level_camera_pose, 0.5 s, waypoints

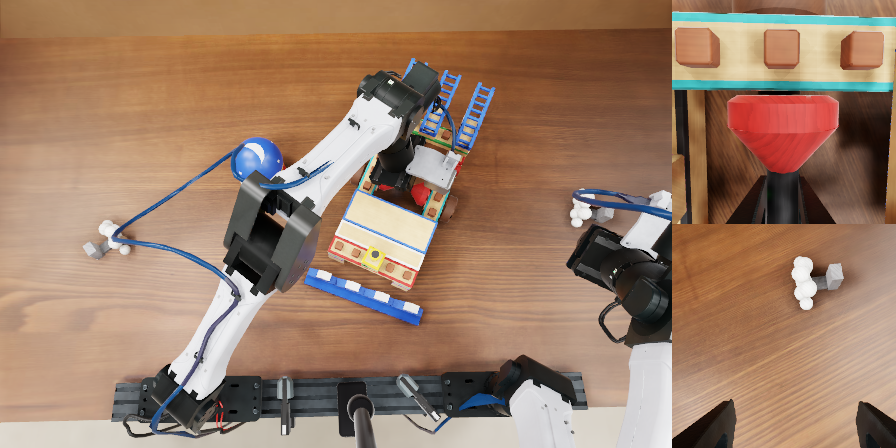R 388 588 149, 26 82 50, 89 -1 -45, 60. L 132 715 307, 30 95 -13, -41 0 -91, 13. Camera 780, 0 95 30, 100 0 0
R597647287526582550589499455060 L533679327530595487459500409013

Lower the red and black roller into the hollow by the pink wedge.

L533682327530595488460501409000
